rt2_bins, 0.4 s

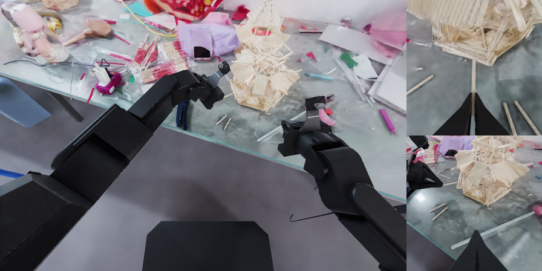R 484 -191 139, 86 16 -49, 18 -98 0, 0. L 657 -37 50, 37 -60 -71, -86 -51 -1, 3. Base. Camera 217 25 538, 50 0 -87, 0 -100 0

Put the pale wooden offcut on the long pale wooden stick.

0 128 128 128 128 128 128 255 128 128 132 125 127 129 255 128 128 128
